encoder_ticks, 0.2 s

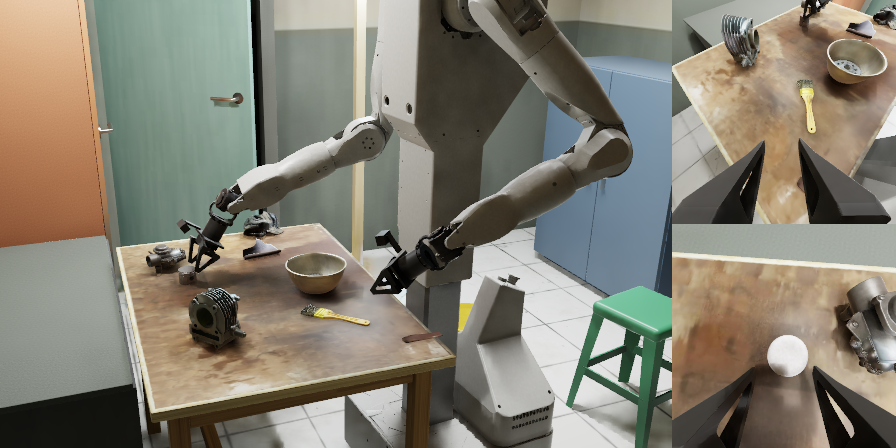R joints -10 -1 -10 58 12 -34 12, 624 -307 54, 55 1 -83, 1 -100 0, 67. L joints -36 25 1 -103 -4 6 39, 311 241 156, 51 -58 -64, -75 -66 -1, 41. Torso joints -107. Base. Camera 1047 1623 883, -39 -86 -34, -91 41 0
1935,2032,1929,2712,2180,1663,2188,67,1637,2334,2060,871,2000,2122,2495,41,-107,0,0,2048

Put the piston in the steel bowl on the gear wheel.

1907,2029,1928,2659,2180,1689,2182,68,1637,2334,2060,871,2000,2122,2495,42,-107,0,0,2048
